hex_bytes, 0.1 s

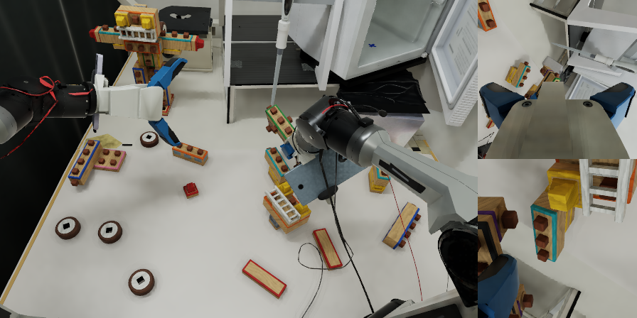R 164 559 532, 12 83 55, -83 38 -40, 29. L -95 459 561, 75 40 53, 9 -85 53, 47. Camera 705, 4 75 66, 100 -5 0

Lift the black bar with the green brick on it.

7A88537DC8167C879EFFF7E07F87FE80E805813AAF
